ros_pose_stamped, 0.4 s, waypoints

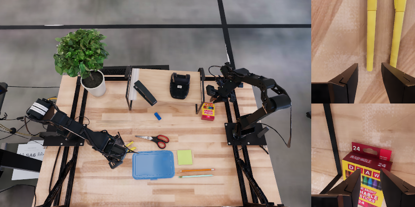R 191 -335 56, -16 39 -91, -8 -92 -38, 21. L -104 232 36, -1 -1 -100, -85 -53 1, 25. Camera -291 14 1051, 42 -1 -91, -1 -100 1
right_pose: {position: {x: 0.1908, y: -0.3352, z: 0.0557}, orientation: {x: -0.976, y: 0.026, z: 0.086, w: 0.196}}
right_gripper: {position: 0.0206}
left_pose: {position: {x: -0.1035, y: 0.2322, z: 0.0362}, orientation: {x: 0.876, y: -0.482, z: -0.001, w: 0.005}}
left_gripper: {position: 0.0250}

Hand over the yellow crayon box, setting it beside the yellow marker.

right_pose: {position: {x: 0.1398, y: -0.3426, z: 0.0658}, orientation: {x: -0.988, y: 0.033, z: 0.009, w: 0.153}}
right_gripper: {position: 0.0198}
left_pose: {position: {x: -0.1034, y: 0.2324, z: 0.0361}, orientation: {x: 0.876, y: -0.482, z: -0.001, w: 0.004}}
left_gripper: {position: 0.0262}
